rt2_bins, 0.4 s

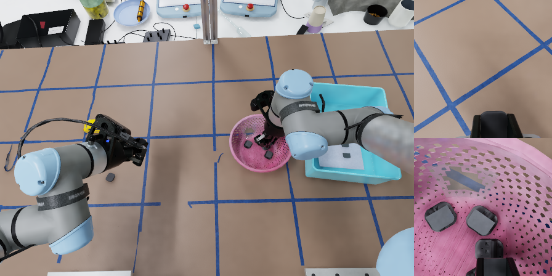R 497 -189 45, 0 0 -100, 46 -89 0, 23. L 454 208 165, 52 -32 -79, -55 -83 -3, 25. Camera 167 -10 806, 42 4 -91, -2 -100 -5

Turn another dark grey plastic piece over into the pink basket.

0 128 128 128 128 128 128 219 128 128 128 128 128 128 255
